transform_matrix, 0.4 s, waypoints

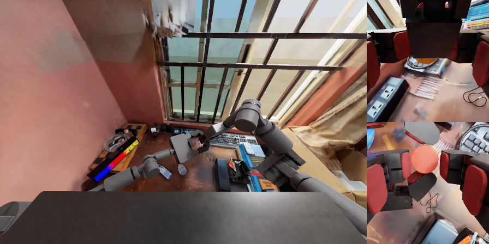R 618 -172 167, 37 17 -91, 43 -90 0, 55. L 632 -176 154, 50 -84 -22, -81 -37 -44, 17. Base. Head 0 43. Camera 134 -1 796, 73 0 -68, 0 -100 0
right matrix: 0.823 0.432 0.369 0.618 0.396 -0.902 0.173 -0.172 0.407 0.004 -0.913 0.167; gripper: 0.055
left matrix: -0.289 -0.815 0.503 0.632 -0.404 -0.372 -0.836 -0.176 0.868 -0.445 -0.222 0.154; gripper: 0.017
base: 0.000 0.000 0.000
head: 0.000 0.750

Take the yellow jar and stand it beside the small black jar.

right matrix: 0.825 0.427 0.369 0.611 0.392 -0.904 0.170 -0.177 0.406 0.004 -0.914 0.187; gripper: 0.106
left matrix: -0.288 -0.815 0.503 0.632 -0.404 -0.372 -0.835 -0.176 0.868 -0.444 -0.222 0.154; gripper: 0.008
head: 0.000 0.748
